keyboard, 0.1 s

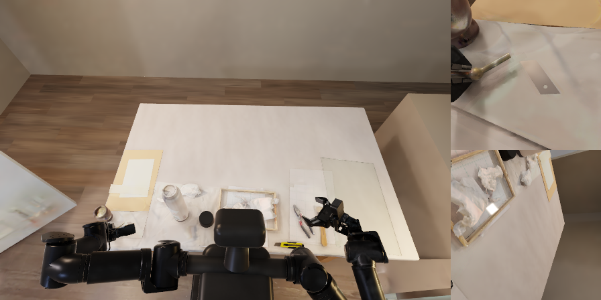R 350 1051 384, -68 42 60, 67 1 75, 107. L -596 1239 335, -27 88 40, 19 45 -87, 9. Camera 1270, -1 83 55, 100 1 0

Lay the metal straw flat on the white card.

L> r1 x9
